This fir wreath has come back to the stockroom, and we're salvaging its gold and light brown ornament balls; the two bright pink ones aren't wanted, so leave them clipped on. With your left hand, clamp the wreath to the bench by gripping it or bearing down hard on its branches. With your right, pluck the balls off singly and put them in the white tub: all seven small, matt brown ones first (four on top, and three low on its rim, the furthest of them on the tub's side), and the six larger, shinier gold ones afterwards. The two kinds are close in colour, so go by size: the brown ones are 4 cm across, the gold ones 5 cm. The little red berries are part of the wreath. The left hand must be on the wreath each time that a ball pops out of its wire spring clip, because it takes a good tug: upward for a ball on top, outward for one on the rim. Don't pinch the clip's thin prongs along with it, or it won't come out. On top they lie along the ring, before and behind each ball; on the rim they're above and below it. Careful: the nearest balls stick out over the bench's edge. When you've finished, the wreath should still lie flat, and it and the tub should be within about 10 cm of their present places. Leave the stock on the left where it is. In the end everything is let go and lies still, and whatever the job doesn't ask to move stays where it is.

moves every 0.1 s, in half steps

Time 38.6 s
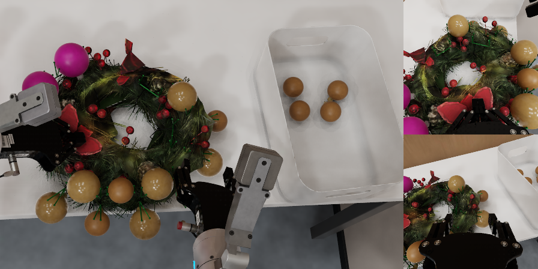C567 R531677309501555583402485512058e589658203 L489692324577557529533503406001e426635228

R377508419508508517500 L476546482491498508506
R376510418508506517500e403542439 L476546482491498508506
R377510419507506516500e396536429 L476546482491498508505
R386544422506506517500 L476546482491498508505
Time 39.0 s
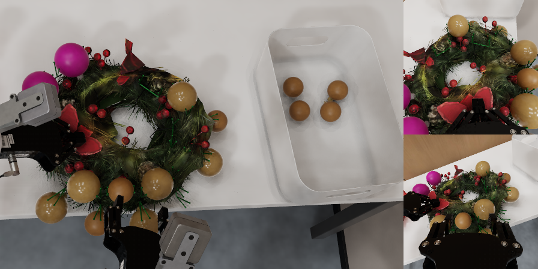C567 R508678294501548588405473516058e572665193 L489692324577557529533503406001e426635228

R393564435507506516500 L475546483491498508506
R431596462504506513500e446506455 L476546482491498508506
R459608487506506511500e460504466 L476546482491496508505
R492590497503506506500 L475546483491496508505
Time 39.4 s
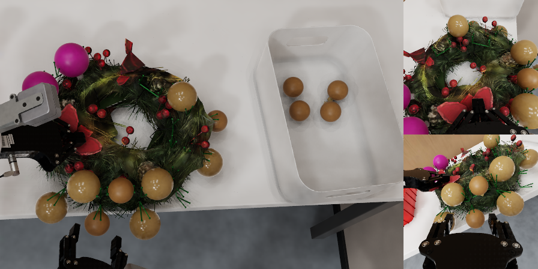C567 R495695288501543590409463519058e563667185 L489692324577557529533503406001e426635228

R497558500500504503500 L476548482491498508506
R499524501 L476546482490498507506
R499508501 L476546482490498507506
L476546482491496508506
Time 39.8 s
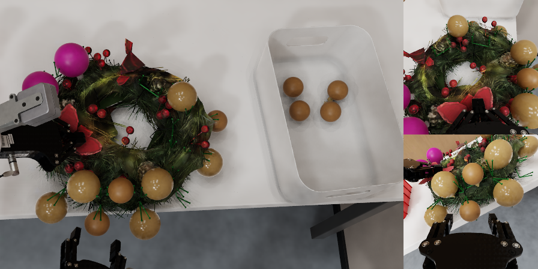C567 R495700289502543590410462520058e561667185 L489692324577557528533503406001e427635228

L475546483491496508505
L476546482491498508505
L476546482491498508506
L476546482490496507506
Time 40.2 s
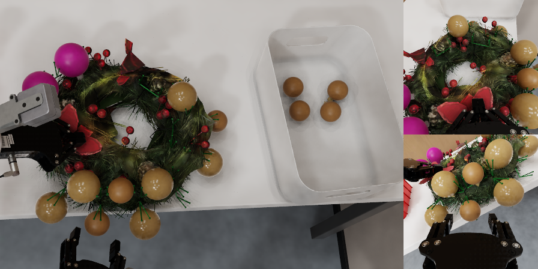C567 R495700289502543590410462520058e561667185 L489692324577557529533503406001e426635228

L476546482489496508505
R499506516503500500500 L476546482490498510505
R499512530 L476546482491498508506
R503516534 L476546482491498508506
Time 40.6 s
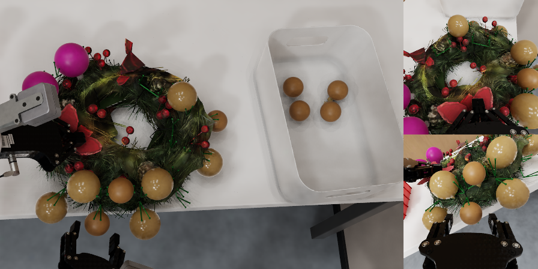C567 R495702292502542591410461520058e560667187 L489692324577557529533503406001e426635228

R503514534 L476546482491498508505
R503510525e507496535 L476546482491498508505
R500506517e511496534 L476546482491498508506
R500498511503498497460 L476546482491498508506
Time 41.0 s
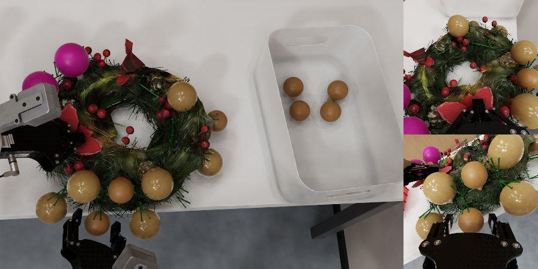C567 R495704296502542591410461520058e560666193 L489692324577557529533503406001e426635228

R500500503501498499460 L476546482491498508505
R501502499501500499460 L476546482491498508505
R501500499500500500463 L476546482491496508506
R500502500499500499463 L476546482491496508506
